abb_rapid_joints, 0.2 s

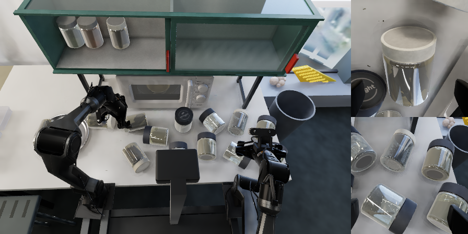R joints -17 19 -34 1 65 -9, 128 -324 217, 68 -17 -71, -15 -98 9, 99. L joints -6 92 -62 -12 53 -109, 317 196 116, 18 -22 -96, 96 26 12, 98. Camera -197 -5 918, 54 -3 -84, -1 -100 2
T_ROB_R: MoveAbsJ [-16.7,19.4,-33.8,0.7,65.1,-8.9], vmax, fine, tool0;
T_ROB_R: g_MoveTo 99.1;
T_ROB_L: MoveAbsJ [-6.5,92.0,-61.8,-11.9,52.8,-109.4], vmax, fine, tool0;
T_ROB_L: g_MoveTo 98.2;

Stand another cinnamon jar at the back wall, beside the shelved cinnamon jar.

T_ROB_R: g_MoveTo 99.2;
T_ROB_L: MoveAbsJ [-7.6,96.4,-57.5,-13.4,43.8,-108.3], vmax, fine, tool0;
T_ROB_L: g_MoveTo 99.2;
